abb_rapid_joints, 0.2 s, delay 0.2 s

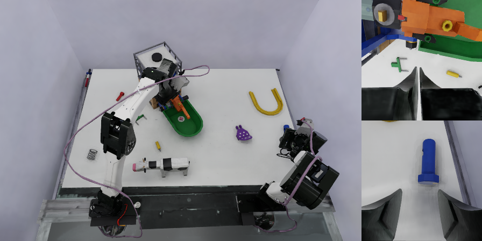R joints -44 79 25 15 -26 -18, 276 -482 55, 82 -17 -55, -22 -98 -2, 56. L joints -28 122 119 -65 1 24, 424 102 158, 33 -19 -92, -76 -63 -14, 0. Camera -169 60 981, 52 -3 -86, -3 -100 2
T_ROB_R: MoveAbsJ [-43.6,78.9,24.7,14.8,-25.8,-18.3], vmax, fine, tool0;
T_ROB_R: g_MoveTo 55.7;
T_ROB_L: MoveAbsJ [-28.4,122.5,119.5,-64.9,0.9,24.5], vmax, fine, tool0;
T_ROB_L: g_MoveTo 0.0;

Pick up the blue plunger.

T_ROB_R: MoveAbsJ [-44.3,82.5,24.7,18.2,-24.4,-19.0], vmax, fine, tool0;
T_ROB_R: g_MoveTo 56.7;
